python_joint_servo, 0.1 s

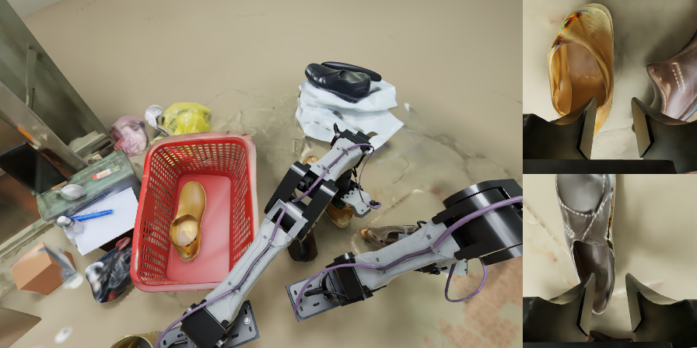R joints -92 115 25 26 -7 31, 30 -419 80, 11 -44 -89, -84 45 -32, 39. L joints -59 163 139 -73 14 104, 252 -282 102, -26 -3 -96, -30 95 5, 44. Camera -18 35 895, 46 -16 -88, -33 -95 0
right.servo_j([-1.603, 1.999, 0.430, 0.448, -0.129, 0.541])
right.gripper.move(0.039)
left.servo_j([-1.027, 2.845, 2.423, -1.269, 0.244, 1.812])
left.gripper.move(0.044)

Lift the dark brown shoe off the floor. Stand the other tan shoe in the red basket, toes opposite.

right.servo_j([-1.558, 2.164, 0.476, 0.625, -0.152, 0.591])
right.gripper.move(0.040)
left.servo_j([-1.044, 2.922, 2.456, -1.244, 0.240, 1.786])
